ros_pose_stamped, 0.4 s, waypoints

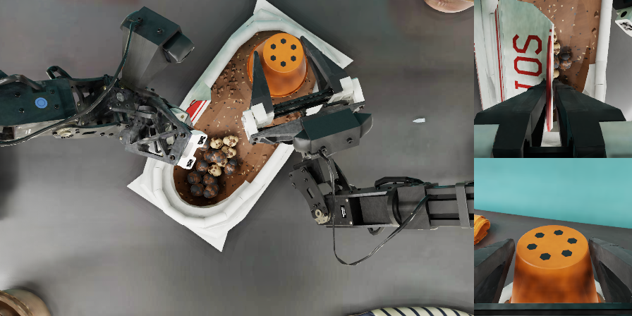R 145 -57 148, 94 31 -12, 30 -95 -9, 57. L 51 72 143, -3 -49 -87, -49 -75 44, 1. Camera 3 0 868, 1 0 -100, 1 -100 0
right_pose: {position: {x: 0.1448, y: -0.0569, z: 0.1479}, orientation: {x: -0.743, y: -0.084, z: -0.650, w: 0.132}}
right_gripper: {position: 0.0567}
left_pose: {position: {x: 0.0506, y: 0.0723, z: 0.1433}, orientation: {x: 0.935, y: -0.249, z: 0.048, w: 0.248}}
left_gripper: {position: 0.0011}

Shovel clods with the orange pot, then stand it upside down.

right_pose: {position: {x: 0.1470, y: -0.0601, z: 0.1393}, orientation: {x: -0.721, y: -0.120, z: -0.671, w: 0.128}}
right_gripper: {position: 0.0161}
left_pose: {position: {x: 0.0487, y: 0.0693, z: 0.1428}, orientation: {x: 0.934, y: -0.263, z: 0.057, w: 0.236}}
left_gripper: {position: 0.0287}
